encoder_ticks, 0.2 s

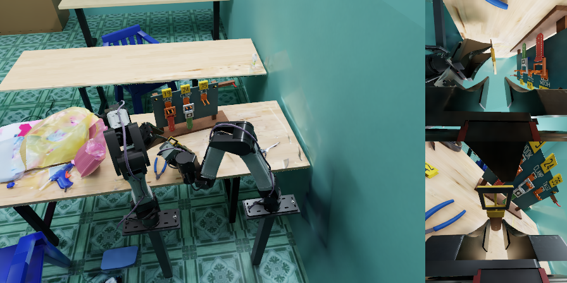R joints 70 117 39 70 56 -34, 278 95 90, 97 25 -7, 23 -73 64, 30. L joints 16 82 60 -63 41 -92, 277 165 177, 24 -62 -75, 95 30 6, 38. Camera -539 74 974, 69 -10 -72, -14 -99 0
2847,3377,2496,2846,2681,1664,30,2231,2980,2732,1327,2518,998,38

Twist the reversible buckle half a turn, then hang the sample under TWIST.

2847,3377,2496,2846,2681,1664,17,2197,3052,2740,1319,2509,1002,37
